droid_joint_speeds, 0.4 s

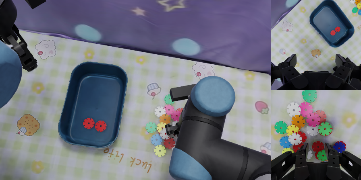R joints -192 -103 154 -141 -90 -30, 274 -151 40, 0 0 -100, 32 -95 0, 37. L joints -204 -117 116 -89 -90 19, 326 230 311, -1 1 -100, -68 -73 0, 85. Camera 79 -35 802, 37 5 -93, 13 -99 0

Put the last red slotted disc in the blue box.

[0.00, 0.02, 0.00, -0.02, 0.00, 0.00, 0.57, 0.00, 0.00, 0.00, 0.00, 0.00, 0.00, 0.00]
